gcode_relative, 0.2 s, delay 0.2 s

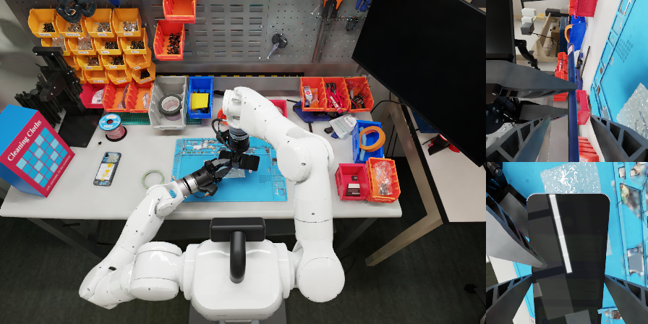R 456 -13 111, -8 1 -100, 97 -21 -8, 75. L 443 32 106, 55 -83 -7, -10 2 -99, 41. Camera -166 -3 1087, 53 -2 -85, -1 -100 1

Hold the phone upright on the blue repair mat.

T1 G91 G1 X-0.5 Y-0.1 Z-0.8 A0.0 B0.0 C0.0 S33.2
T2 G91 G1 X-0.3 Y0.2 Z0.1 A0.0 B0.0 C0.0 S42.2
